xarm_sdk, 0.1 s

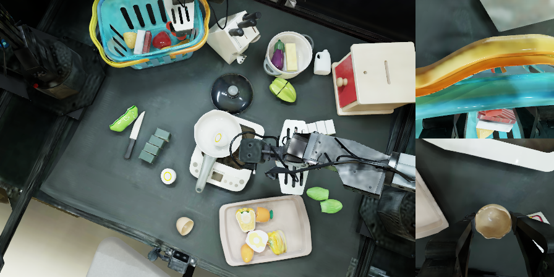R 0 -143 69, 0 -3 -100, 96 27 -1, 39. L 231 227 56, 0 0 -100, -84 -55 0, 36. Camera -108 14 706, 14 5 -99, 37 -93 1
right.set_servo_cartesian([0.0, -143.1, 68.5, -179.7, 1.7, 105.9])
right.set_gripper_position(543)
left.set_servo_cartesian([231.5, 227.0, 56.3, 179.9, -0.2, -56.7])
left.set_gripper_position(504)

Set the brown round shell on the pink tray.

right.set_servo_cartesian([-0.1, -136.2, 75.6, -180.1, 0.3, 105.9])
right.set_gripper_position(0)
left.set_servo_cartesian([231.5, 227.0, 56.1, 179.9, -0.1, -56.8])
left.set_gripper_position(502)
